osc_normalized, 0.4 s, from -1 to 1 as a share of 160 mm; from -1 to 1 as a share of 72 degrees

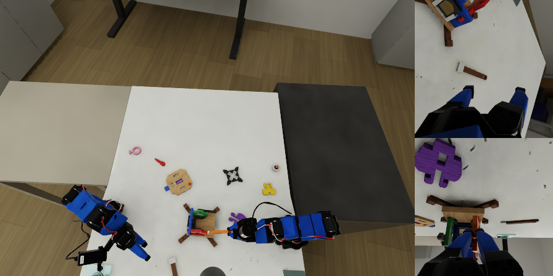R -31 -108 77, -9 73 -68, -99 -12 0, 6. L -85 142 150, -34 -66 -67, -52 -46 72, 55. Camera -90 -19 824, 47 2 -88, 8 -100 2

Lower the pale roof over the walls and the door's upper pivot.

[0.001, 0.005, -0.003, -0.003, 0.000, -0.001, 1.00, 0.000, 0.000, 0.000, 0.000, 0.000, 0.000, 0.03]
